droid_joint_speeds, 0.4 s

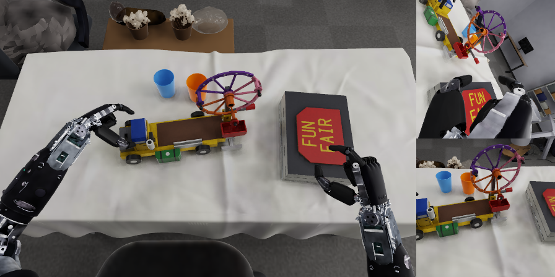R joints 10 -35 -11 -124 14 -5 3, 322 -283 201, 77 60 -22, 51 -38 77, 44, tips 28 8 146, 17 74 142, 2 26 75, -14 30 76, -32 34 79. L joints -45 51 -32 -83 5 33 -30, 451 179 104, 9 -70 -71, 99 14 -1, 86, tips -16 -5 142, -7 101 136, 6 33 70, 22 35 69, 39 39 69. Camera 112 -23 772, 42 0 -91, -1 -100 0

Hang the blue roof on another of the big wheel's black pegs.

[0.00, 0.00, 0.00, 0.00, 0.00, 0.00, 0.00, 0.49, 0.000, 0.000, 0.000, 0.000, 0.000, 0.000, 0.000, 0.000, 0.000, 0.000, 0.000, 0.000, 0.000, 0.000, 0.000, 0.01, -0.11, -0.04, 0.04, -0.03, 0.01, 0.07, 0.13, 0.000, 0.000, 0.000, 0.000, 0.000, 0.000, 0.000, 0.000, 0.000, 0.000, 0.000, 0.000, 0.000, 0.000, 0.000]
